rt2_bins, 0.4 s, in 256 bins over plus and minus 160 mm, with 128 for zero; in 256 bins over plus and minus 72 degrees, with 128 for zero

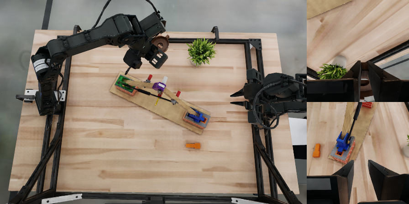R 12 -281 195, 4 66 -75, 100 -5 1, 22. L 201 27 184, 18 -33 -93, 69 71 -12, 10. Camera -170 12 913, 23 1 -97, 2 -100 0

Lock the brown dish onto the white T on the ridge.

0 128 128 128 128 128 128 185 80 135 198 108 133 126 255
